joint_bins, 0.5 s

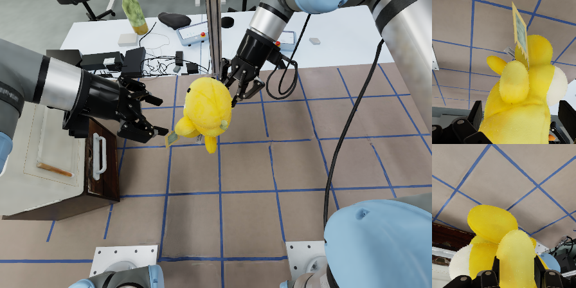R joints 97 -68 57 -55 -59 48, 510 -42 389, -43 48 -76, -74 -67 0, 39. L joints -82 -73 -99 -93 48 -98, 426 118 439, 16 -62 -77, 97 24 0, 87. Camera 185 -20 792, 42 3 -91, -3 -100 -5

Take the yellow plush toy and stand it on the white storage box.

128 128 128 128 128 128 0 113 123 104 172 128 108 254
